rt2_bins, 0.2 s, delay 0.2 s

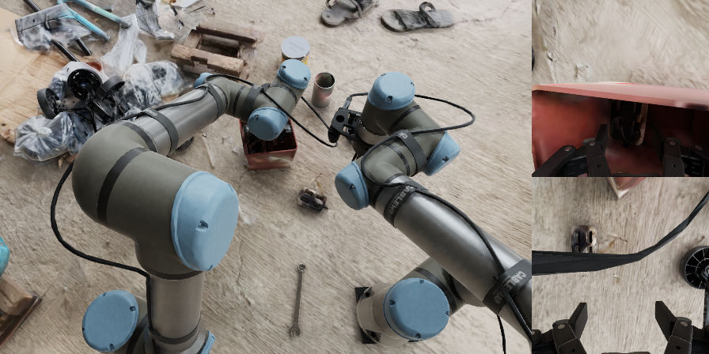R 352 -249 163, 0 0 -100, 89 -46 0, 80. L 478 -3 58, -5 27 -96, 14 -95 -27, 56. Camera -41 -8 999, 41 -1 -91, -3 -100 -1

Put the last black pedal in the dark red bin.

0 128 128 128 128 128 128 22 129 128 158 128 128 128 91
